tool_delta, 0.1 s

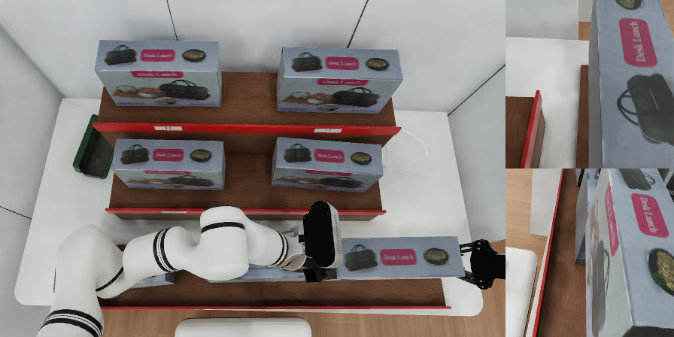R 427 720 75, -61 77 19, -2 -25 97, 23. L 164 723 75, 57 82 -1, 2 -2 -100, 23. Camera 955, 3 94 35, 100 -3 0

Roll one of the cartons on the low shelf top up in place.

R482490509500495498501 L526511533499500501501
